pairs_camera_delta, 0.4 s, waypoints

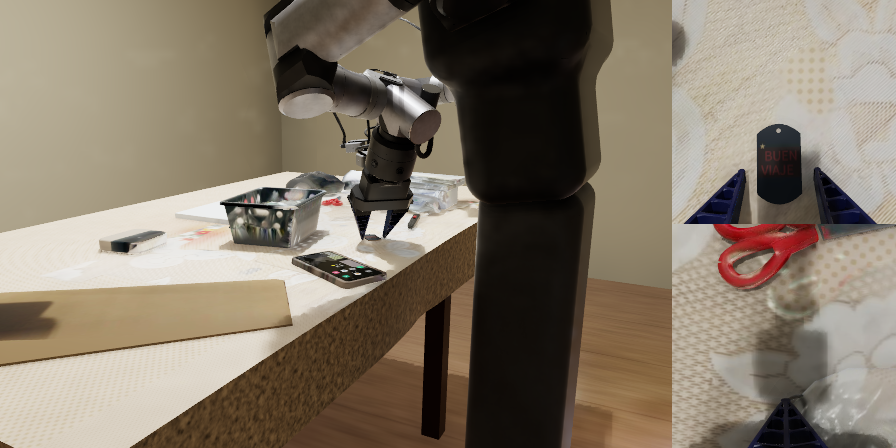R 94 -59 1509, -32 89 32, 33 -22 92, 0. L 75 19 1181, -15 74 66, 95 -7 30, 46. Camera 294, 0 -97 -22

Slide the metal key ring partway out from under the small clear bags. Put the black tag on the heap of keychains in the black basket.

R: position x=+0 y=+0 z=+0 rotation rx=+0.1 ry=-0.1 rz=+0.0 | L: position x=+0 y=+1 z=-1 grip=-26
